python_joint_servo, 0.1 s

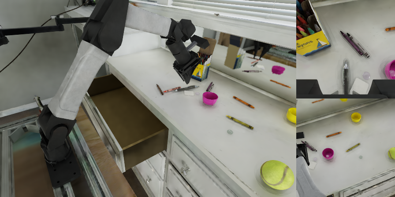R joints 7 131 113 -38 14 19, 544 36 49, 56 -18 -81, -28 -96 2, 27. Camera 30 -409 400, 48 68 -56, 82 -58 0
arm.servo_j([0.116, 2.292, 1.977, -0.672, 0.243, 0.326])
arm.gripper.move(0.027)

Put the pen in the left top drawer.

arm.servo_j([0.101, 2.339, 2.027, -0.665, 0.220, 0.309])
arm.gripper.move(0.028)
